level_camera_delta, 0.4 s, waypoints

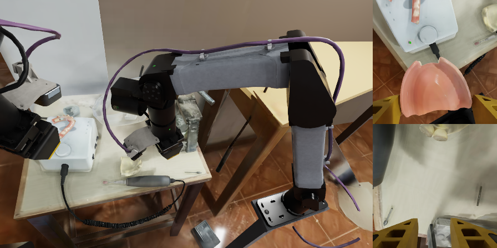R 22 491 344, 13 99 7, -53 2 85, 25. L -225 360 237, 7 97 23, 96 0 -28, 60. Camera 549, 12 74 66, 99 -16 0

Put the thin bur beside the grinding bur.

R477490530500472500501 L500500500500500500496
